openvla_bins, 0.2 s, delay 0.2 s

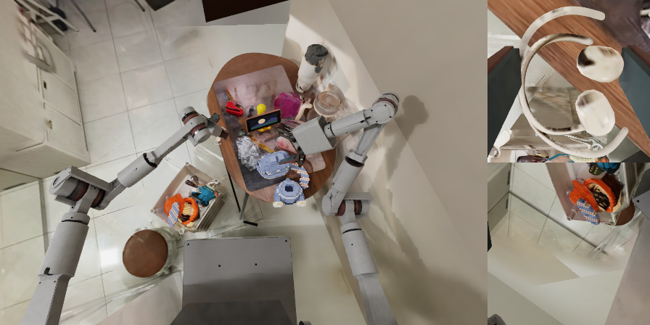R 92 -34 729, -64 23 73, 55 80 24, 78. L -102 -122 942, 16 3 99, 87 47 -15, 51. Camera 958, 0 -27 -96

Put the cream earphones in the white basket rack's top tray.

128 128 128 128 128 128 253 109 144 138 128 130 170 31
